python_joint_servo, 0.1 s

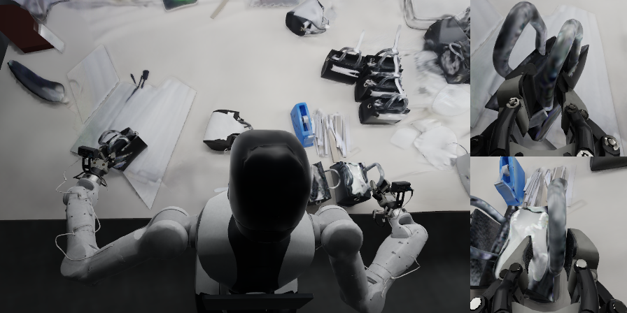R joints -133 -68 150 -97 -23 -55 27, 216 -557 187, 92 18 -34, 10 -96 -25, 37. L joints 136 -27 -121 -79 32 -35 18, 367 600 220, 93 -21 -30, -22 -98 1, 21. Camera -45 52 1327, 32 0 -95, -1 -100 0
right.servo_j([-2.325, -1.180, 2.612, -1.691, -0.410, -0.951, 0.477])
right.gripper.move(0.037)
left.servo_j([2.381, -0.477, -2.104, -1.382, 0.562, -0.611, 0.317])
left.gripper.move(0.021)

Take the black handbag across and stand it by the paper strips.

right.servo_j([-2.327, -1.178, 2.610, -1.686, -0.411, -0.950, 0.481])
right.gripper.move(0.052)
left.servo_j([2.382, -0.478, -2.105, -1.383, 0.562, -0.610, 0.317])
left.gripper.move(0.000)
